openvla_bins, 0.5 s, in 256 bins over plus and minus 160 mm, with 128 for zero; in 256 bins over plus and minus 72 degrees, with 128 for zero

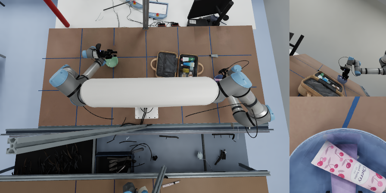R 861 -145 1617, 7 35 93, 90 -42 9, 46. L -286 -423 1421, 100 -2 0, 1 77 -64, 57. Camera 1620, 0 -18 -98

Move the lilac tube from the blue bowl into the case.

128 128 128 128 128 128 18 128 128 128 128 128 128 165
